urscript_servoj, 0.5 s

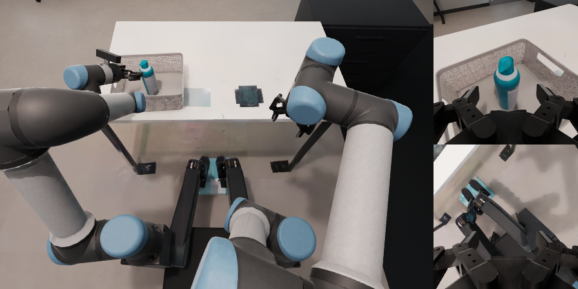R joints -203 -117 116 -88 -89 18, 327 -239 307, -1 2 -100, -66 -75 -1, 85. L joints -174 -66 113 -187 -115 19, 670 359 212, 75 -34 -57, -41 -91 0, 85. Camera -96 -10 923, 49 0 -87, 1 -100 1
servoj([-3.5460, -2.0394, 2.0234, -1.5372, -1.5506, 0.3132]) # right
rq_move(0) # right
servoj([-3.0283, -1.1536, 1.9649, -3.2651, -2.0050, 0.3341]) # left
rq_move(0) # left

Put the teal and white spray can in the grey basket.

servoj([-3.0149, -1.2001, 1.9745, -3.2245, -2.0148, 0.3431]) # left
